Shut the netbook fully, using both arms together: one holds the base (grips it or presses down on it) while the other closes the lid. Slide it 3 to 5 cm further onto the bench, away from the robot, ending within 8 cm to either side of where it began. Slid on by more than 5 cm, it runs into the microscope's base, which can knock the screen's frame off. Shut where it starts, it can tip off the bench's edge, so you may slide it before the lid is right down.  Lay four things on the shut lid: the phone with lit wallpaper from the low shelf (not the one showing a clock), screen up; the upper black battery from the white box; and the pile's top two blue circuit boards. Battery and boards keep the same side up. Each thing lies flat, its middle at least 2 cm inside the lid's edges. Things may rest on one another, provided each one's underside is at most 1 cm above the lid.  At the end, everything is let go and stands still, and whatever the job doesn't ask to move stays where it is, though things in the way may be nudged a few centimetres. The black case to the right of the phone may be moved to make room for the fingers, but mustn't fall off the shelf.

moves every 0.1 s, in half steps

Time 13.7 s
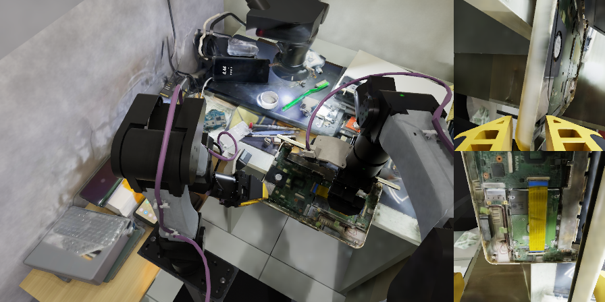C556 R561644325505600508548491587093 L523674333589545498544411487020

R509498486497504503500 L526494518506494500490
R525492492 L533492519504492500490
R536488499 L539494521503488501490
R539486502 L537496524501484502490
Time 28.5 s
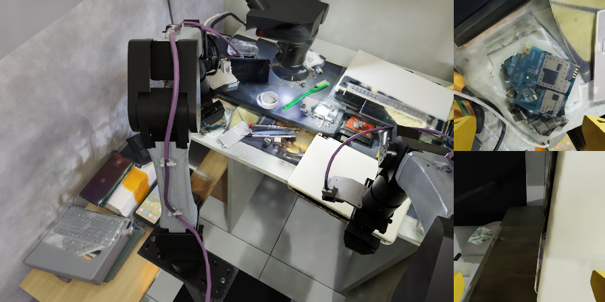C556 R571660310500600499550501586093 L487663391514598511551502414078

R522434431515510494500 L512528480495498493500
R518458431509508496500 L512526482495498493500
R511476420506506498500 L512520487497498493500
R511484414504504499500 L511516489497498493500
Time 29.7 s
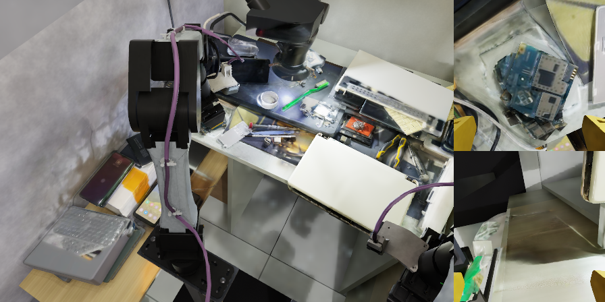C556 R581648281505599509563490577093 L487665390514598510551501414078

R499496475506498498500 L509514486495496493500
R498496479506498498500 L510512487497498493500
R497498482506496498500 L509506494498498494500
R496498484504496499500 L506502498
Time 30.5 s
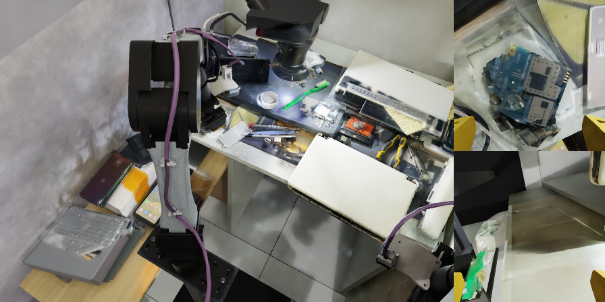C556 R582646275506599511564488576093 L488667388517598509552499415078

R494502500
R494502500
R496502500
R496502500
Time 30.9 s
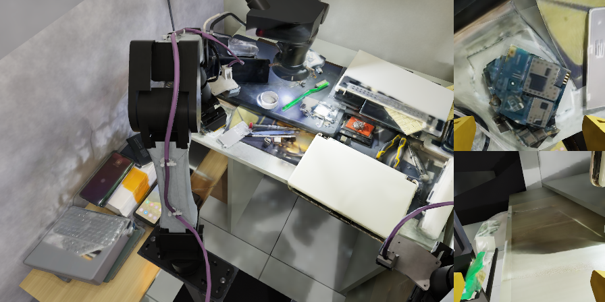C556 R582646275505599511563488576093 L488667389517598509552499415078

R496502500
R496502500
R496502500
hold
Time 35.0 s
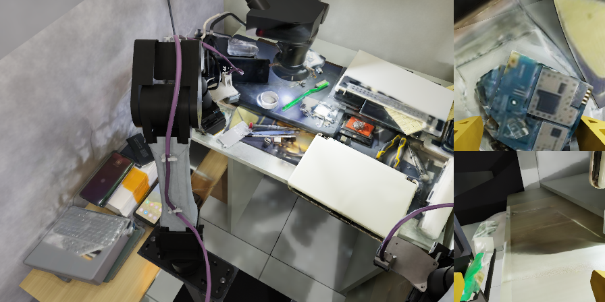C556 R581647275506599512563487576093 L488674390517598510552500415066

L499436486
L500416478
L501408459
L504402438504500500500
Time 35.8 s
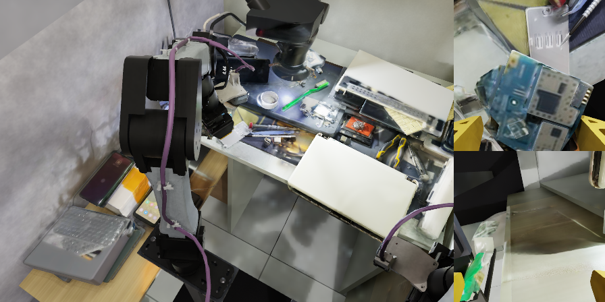C556 R581647275506599512563487576093 L494661376518598510554498416066

L559466442502476499500
L567464447504472500500
L571464457507468502500
L568466465510466503500
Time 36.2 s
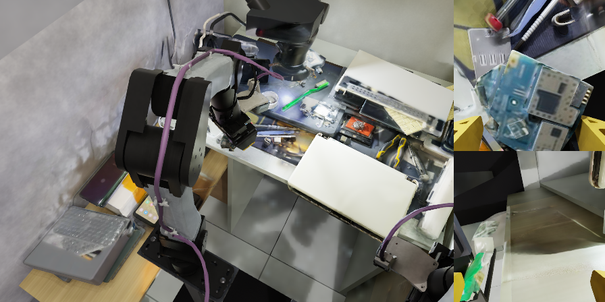C556 R581647275506599512563487576093 L507659366519598508560495420066

L563468469510462503500
L564468477513462501500
L567468484515460500500
L569468490515460500500
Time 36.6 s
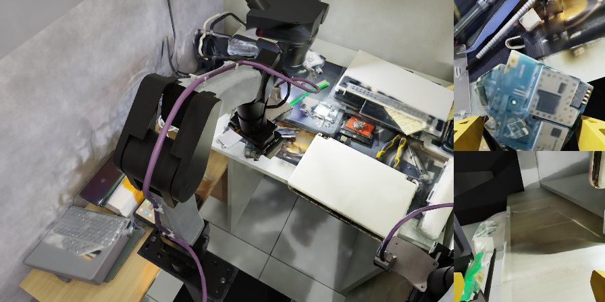C556 R581647275506599512563487576093 L520658359516598510569496428066

L572468493517460500500
L575466498517460500500
L578464508518460497500
L584464516520462496500
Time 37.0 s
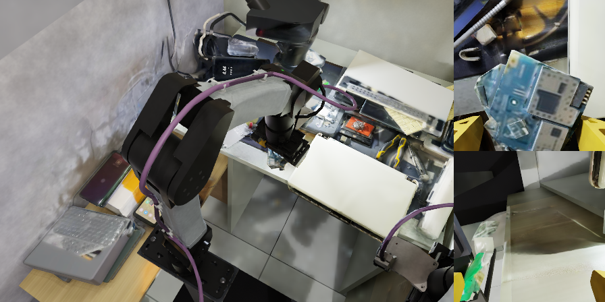C556 R581647275506599512563487576093 L533657353514598513577497437066

L586468515520462496500
L583470514518464497500
L582480512517468495500
L577488515517474495500
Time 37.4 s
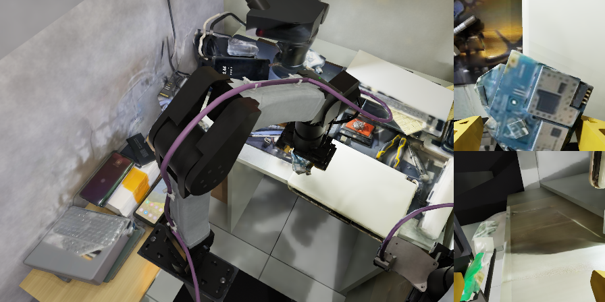C556 R581647275506599512563487576093 L546658350512598516584499446066

L568494514517478495500
L560494517517482495500
L553490520519486493500
L546488525519490493500
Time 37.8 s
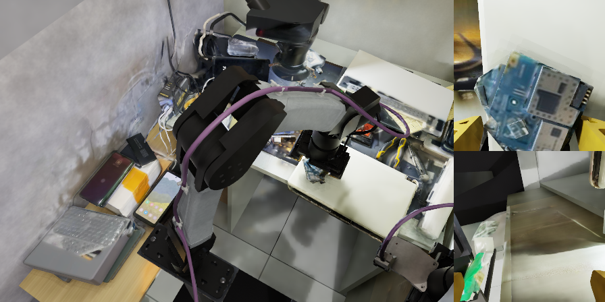C556 R581647275506599512563487576093 L553663347510598516587500450066

L542484524517492493500
L534478527517492493500
L528480528517494493500
L524484527517494495500
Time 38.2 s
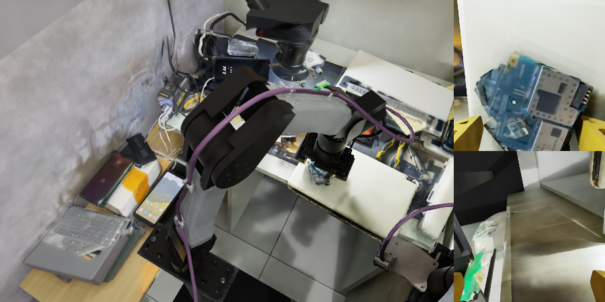C556 R581647275506599512563487576093 L556664347510598517587499451066

L521490526516496496500
L518494525516496496500
L517500521514496497500
L514500520512496497500
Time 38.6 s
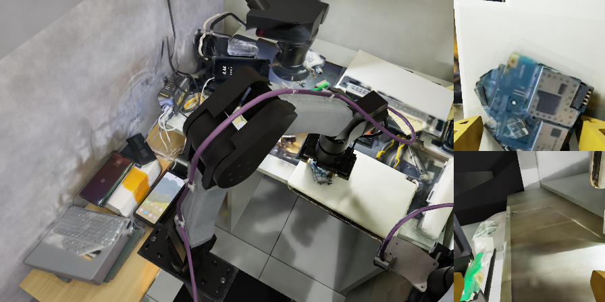C556 R581647275506599512563487576093 L558665348512597520588499452066

L511500517511498500500
L508498514511498500500
L506498515509498501500
L505498513509498501500
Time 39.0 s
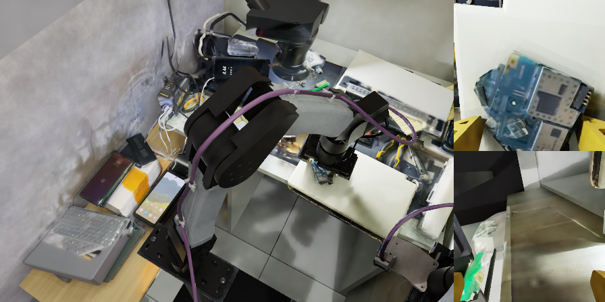C556 R581647275506599512563487576093 L558665349512597520588499452066

L505498513509498501500
L505498513509498501500
L503498514509498501500
L503498514509498501500
L503498512509498501500
L503498512509498501500
L503498512509498501500
L503498512509498501500
L503498512509498501500
L503498512509498501500
L502498510507498502500
L499498509
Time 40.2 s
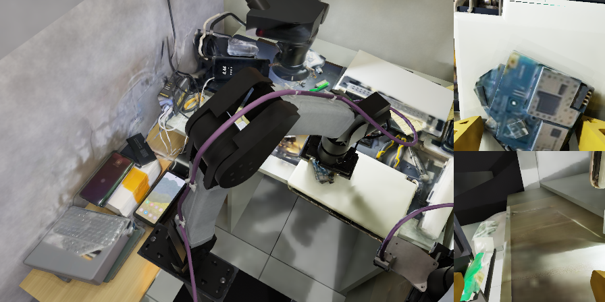C556 R581647275506599512563487576093 L559665349512597523588500452066

L498498507
L498498507
L498498507
L498498507
L498498505
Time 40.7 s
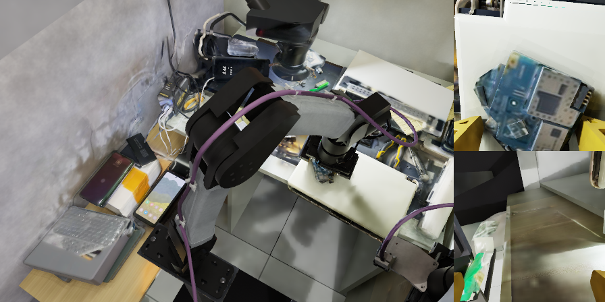C556 R581647275506599512563487576093 L559665350512596524588501452066

L500498504
L499498503
L499498503
L499498503
L499498503500498500514
L499498503500498500512
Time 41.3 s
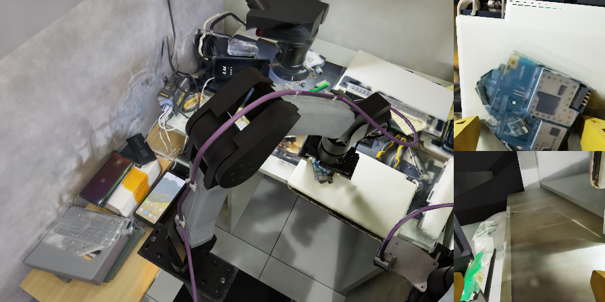C556 R581647275506599512563487576093 L559665350512596524588501452070

L499498503500498500507
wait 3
L498468501
L500440500
L493422498500498500500
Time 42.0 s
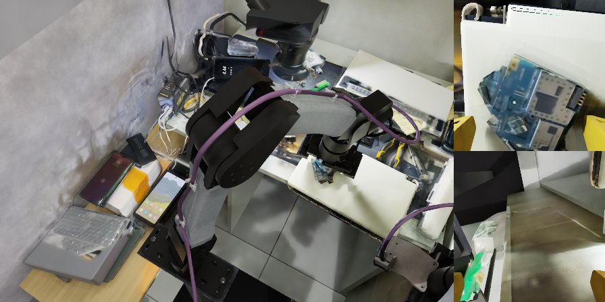C556 R581647275506599512563487576093 L560663351512596525588501453078

L484412498501494497500
L452432493501484497495
L432442491502474495495
L411454492503462492492
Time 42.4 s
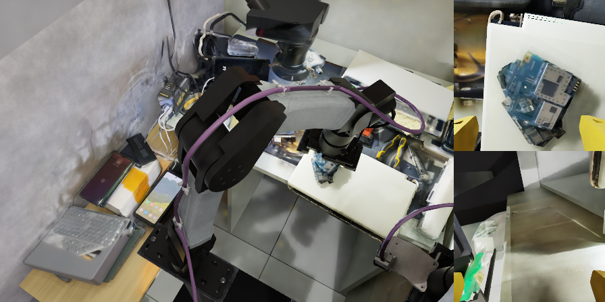C556 R581647275506599512563487576093 L556656350512596526591500459073

L394474493504456494492
L412484494503462497492
L416484495504462494492
L417482496505458491492
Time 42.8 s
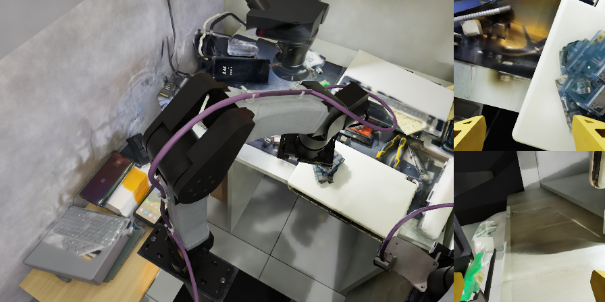C556 R581647275506599512563487576093 L542657349506596528598500478060

L428482496505466491492
L427480501509462490492
L423484501509460490492
L433486499509466490493
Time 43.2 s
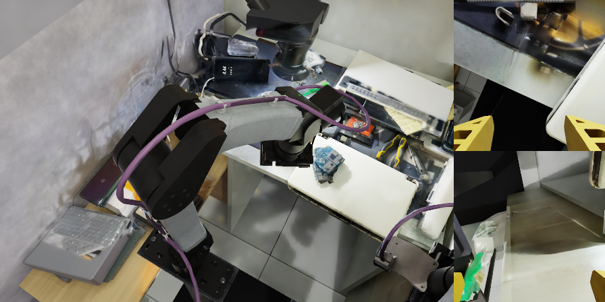C556 R581647275506599512563487576093 L530657348502595530600499497049

L429484500509462490492
L425486502510460487492
L434488501509466490493
L427490501509462490492
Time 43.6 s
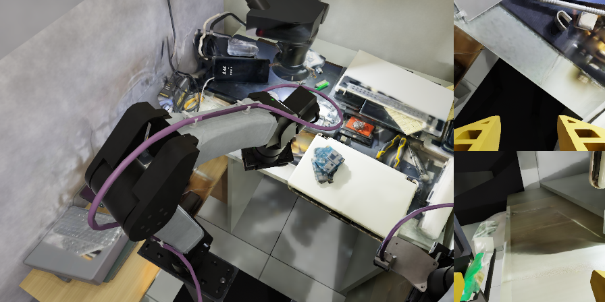C556 R581647275506599512563487576093 L520658348499595533599496516038

L425494502509460490492
L436498502508466493492
L434502502510464492492
L432508508512462491492
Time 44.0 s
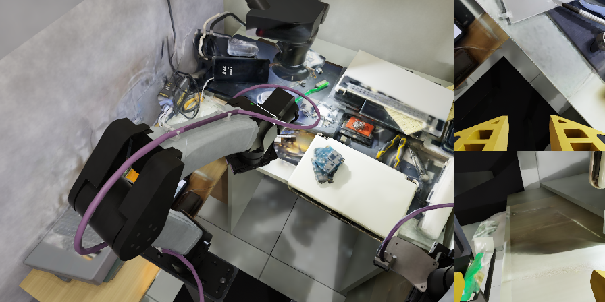C556 R581647275506599512563487576093 L509660348495594534594493534026

L442506506510468492492
L442512510510464492492
L444518516513462489493
L454514514512470491500
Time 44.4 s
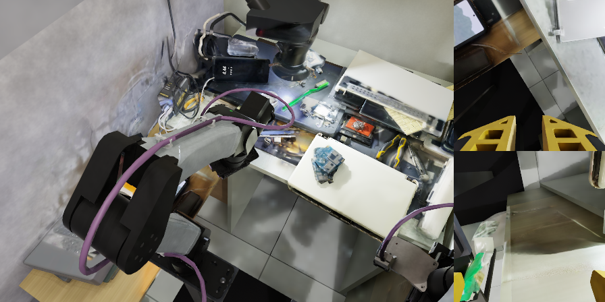C556 R581647275506599512563487576093 L499665349489594533585491552015

L454520518512468491495
L457526528515464490500
L464524523512470491500
L462538524510468492500
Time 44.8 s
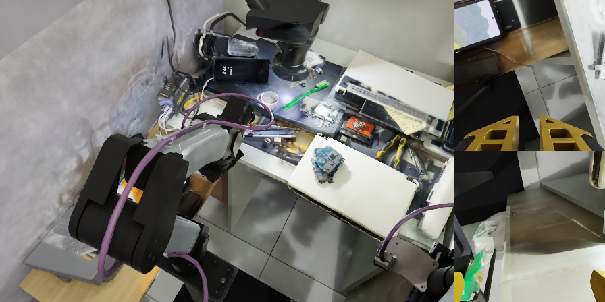C556 R581647275506599512563487576093 L492669351486593533575488565011

L465544531512466491500
L466540528512468493500
L471546529512470493495
L473550534514472492495
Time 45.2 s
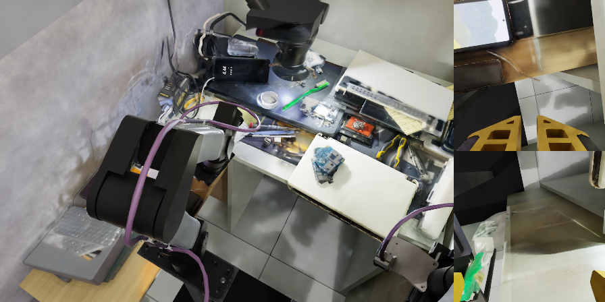C556 R581647275506599512563487576093 L486679354483593531562486577005

L468560534512470493495
L474568532513476495500
L485562534515484494500
L490556534517490495500
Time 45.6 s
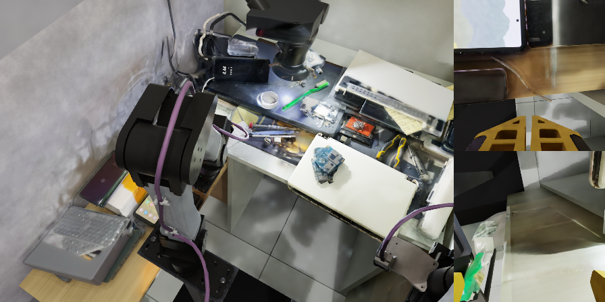C556 R581647275506599512563487576093 L482692355480594528552486584000

L492542533517492495500
L497520531516496496500
L498514529514498497500
L500514522512498497500
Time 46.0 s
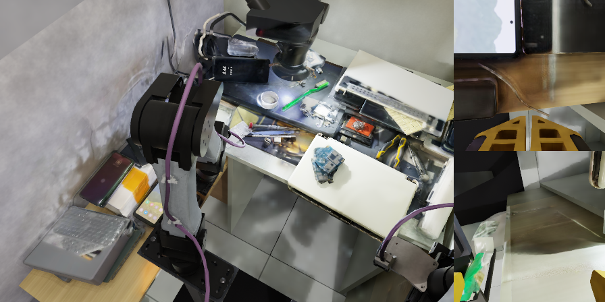C556 R581647275506599512563487576093 L481698358480593531550482585000

L497520514507498497500
L497516510506498498500
L497512508506500498500
L498510507
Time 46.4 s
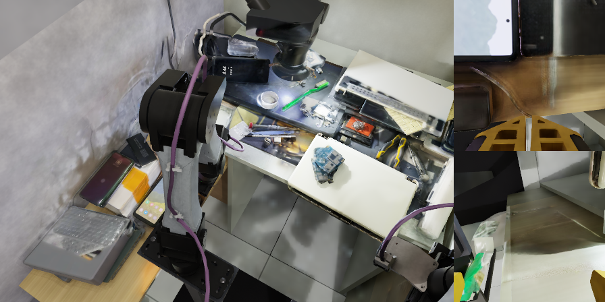C556 R581647275506599512563487576093 L481702359480592533550481585000

L498512505
L497514503
L496508501
hold
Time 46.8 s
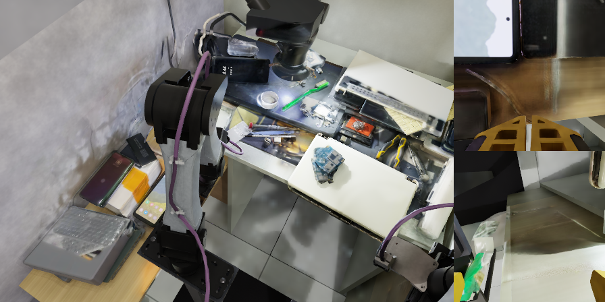C556 R581647275506599512563487576093 L481704360480592533549480585000

L499496503
hold
hold
L499498496
L499498496
L499498496
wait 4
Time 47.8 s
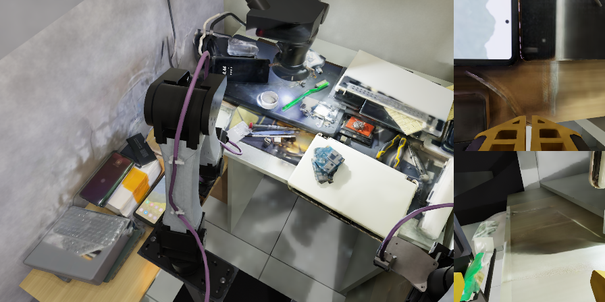C556 R581647275506599512563487576093 L481704360480592534549479585000

hold
L503496501
L505496502
L504496505
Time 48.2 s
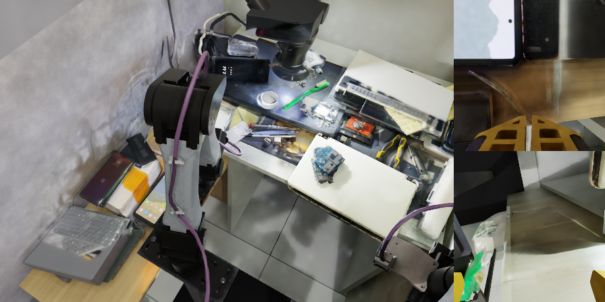C556 R581647275506599512563487576093 L480705359480592533549480585000

L504496505
L504496505
L504496505
L504496505
L504496505
L503496503
L503496503
L501496504
L501496504
L501496504
L505516507
L506536510504500499500
L505550507
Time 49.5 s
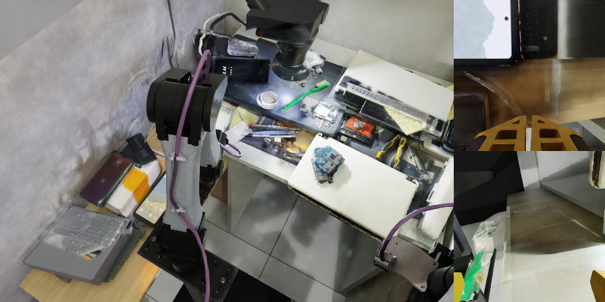C556 R581647275506599512563487576093 L481706360481592534550479584000

L504554505
L501534508503498501500
L498522505499498503500
L490512491492498507500
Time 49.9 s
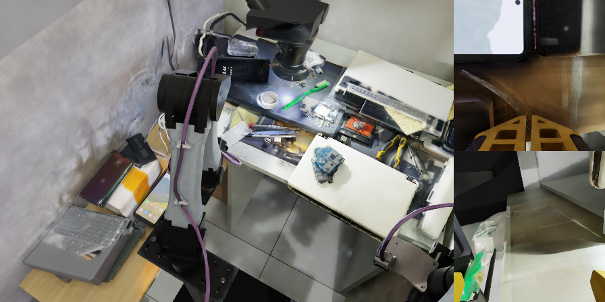C556 R581647275506599512563487576093 L480712358481593532550481585000

L483510474485498510500
L477510458478500515500
L470508447472500517500
L461508429468500521500
L453508413462498524500
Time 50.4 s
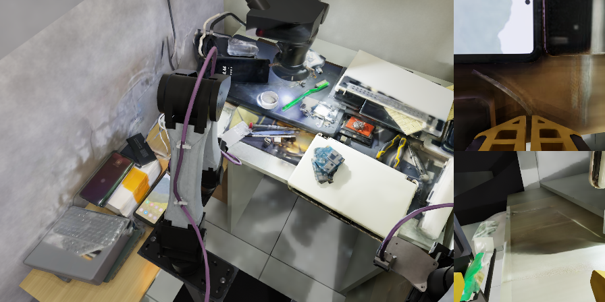C556 R581647275506599512563487576093 L479713356478593528551486585000

L446508403462498524500
L444506397462498524500
L451498410468498521500
L460490427472500517500
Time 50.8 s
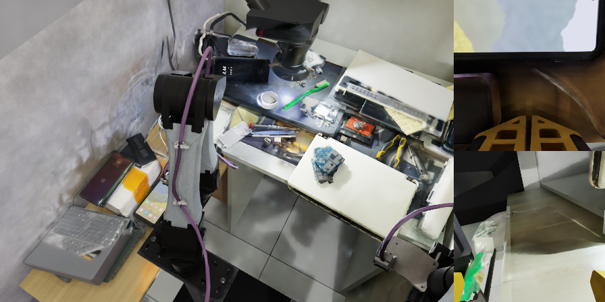C556 R581647275506599512563487576093 L474713346472595517551499586000

L465466456480500514500
L469446476487500511500
L454444492493500514500
L439456492494500517500
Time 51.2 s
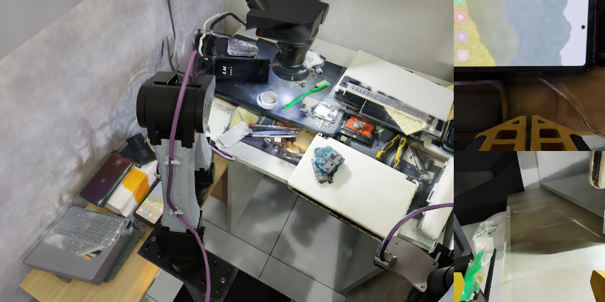C556 R581647275506599512563487576093 L470706347470594519550498587000

L419480487493500520500
L418494489495502521500
L425498502499506520500
L438498516505508517500
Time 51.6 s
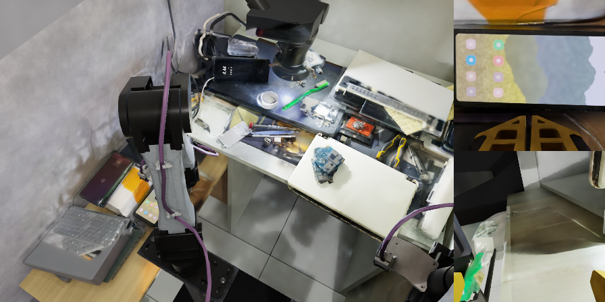C556 R581647275506599512563487576093 L459704347465592518548502588000

L458500513503508514500
L465502510501506513500
L470502505501504513500
L469504504500502511500
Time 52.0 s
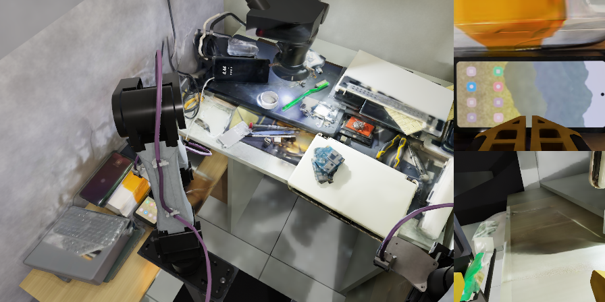C556 R581647275506599512563487576093 L454704349462590522550500586000

L469504504502500510500
L471504503502500510500
L473504502501500508500
L475504501499500509500
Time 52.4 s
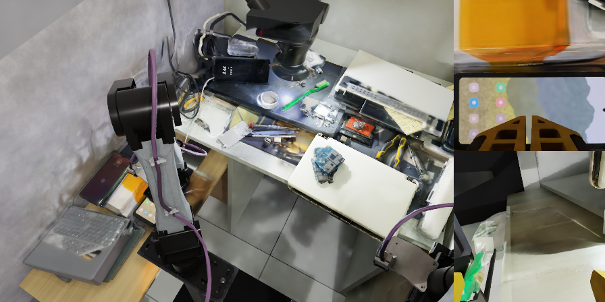C556 R581647275506599512563487576093 L450704350460588524550500586000

L477506501499500509500
L485506500498500507500
L489504500
L491502499
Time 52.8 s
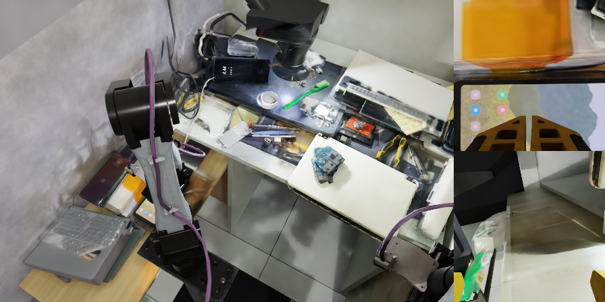C556 R581647275506599512563487576093 L449704351459588525551500586000

L490504497
L490504497
L492504497
L492504497
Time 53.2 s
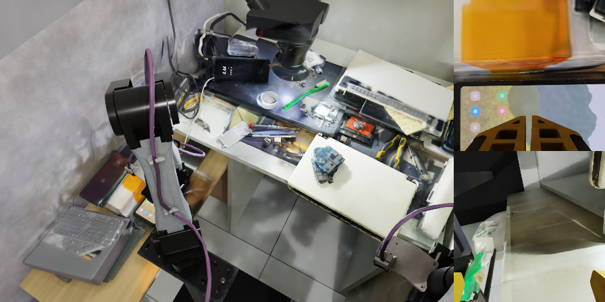C556 R581647275506599512563487576093 L449704351459588525551500586000

L492504497
L492504497
L492504497
L492504497
L491504495
L492504497
L493502498
L494500500
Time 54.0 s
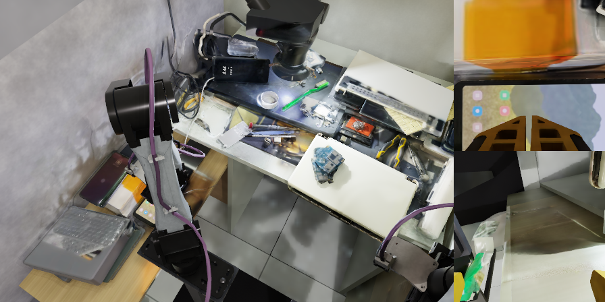C556 R581647275506599512563487576093 L449704350458588524551501586000

L494500500
L494500500
L496500500
L496500500
L496500500
L496500500
L496500500
L496500500
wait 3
L491504506
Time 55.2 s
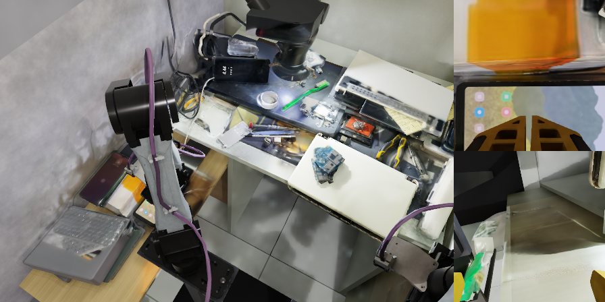C556 R581647275506599512563487576093 L448704350457587523551502586000

L486508508
L481510512
L478508521
L479506528
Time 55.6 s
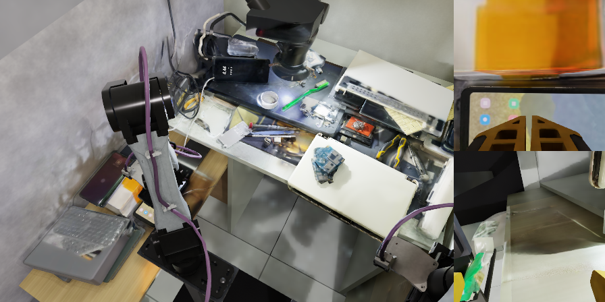C556 R581647275506599512563487576093 L446706349457588521549504587000

L481504529504504500500
L482506526506504498500
L484508526506504498500
L484510526505504496500
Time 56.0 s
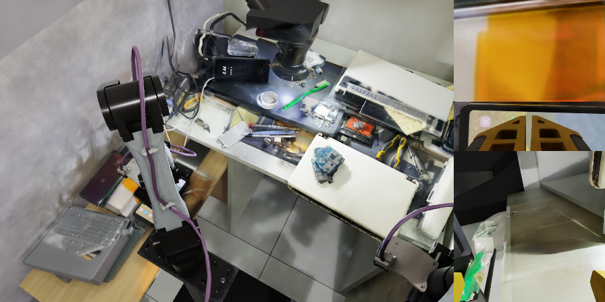C556 R581647275506599512563487576093 L442708351455587521548504587000

L490508528505506496500
L490504530505506496500
L491504527505506496500
L491504525504504494500
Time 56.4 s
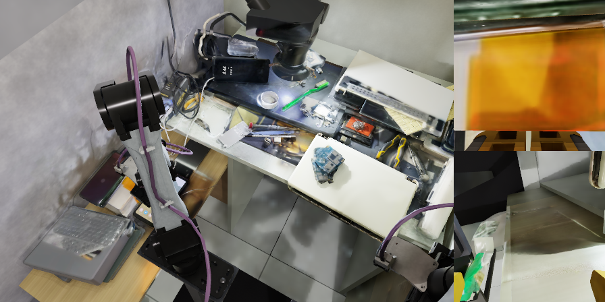C556 R581647275506599512563487576093 L439709353455587521549504587000

L490506523504504494500
L487504527505504496500
L484502530506504498500
L486504529506502500500
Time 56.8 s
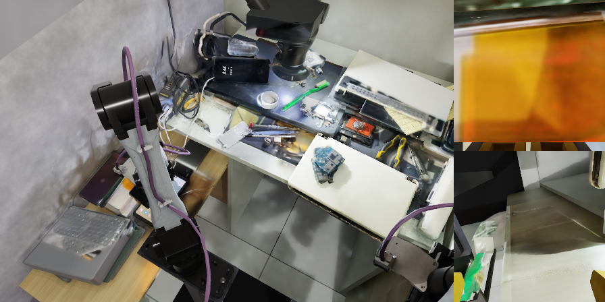C556 R581647275506599512563487576093 L439710353458588520550504586000

L488506529509502501500
L491508527509502501500
L493508526510502503500
L494504528510502503500
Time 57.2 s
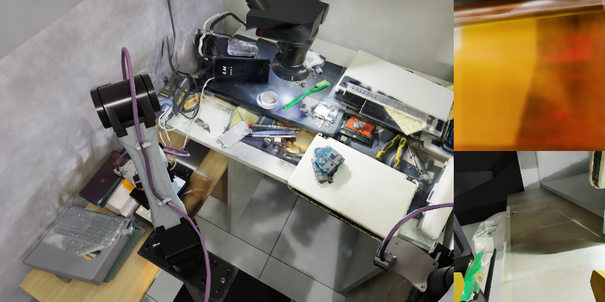C556 R581647275506599512563487576093 L439713353458588520550505586000

L497506525509502501500
L501510523509502501500
L501510523508502499500
L502506521506502500500
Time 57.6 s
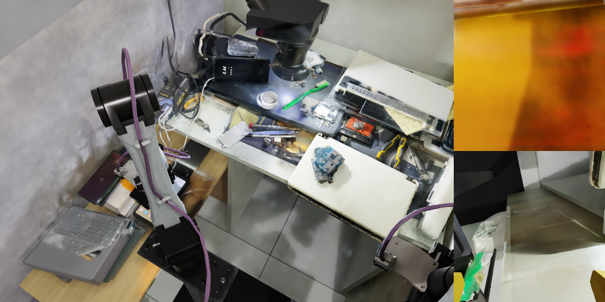C556 R581647275506599512563487576093 L438713353456587521550504587000

L504506516
L504504516
L504504516
L503504514
